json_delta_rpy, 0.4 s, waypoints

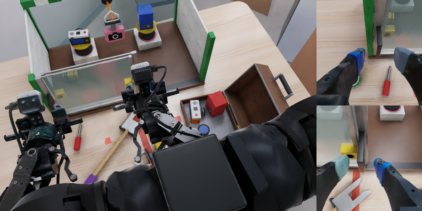R 360 -27 137, 86 -4 -50, -5 -100 1, 37. L 349 209 163, 87 -4 -50, -5 -100 -1, 37. Camera -51 66 787, 45 -16 -88, -34 -94 0

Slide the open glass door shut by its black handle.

{"right": {"position": {"x": 5.8, "y": -0.2, "z": -3.3}, "rotation": {"roll": 0.7, "pitch": -0.1, "yaw": -0.1}, "grip": 0.33}, "left": {"position": {"x": 0.1, "y": -0.8, "z": 0.5}, "rotation": {"roll": -0.1, "pitch": 0.0, "yaw": 0.0}, "grip": 0.41}}
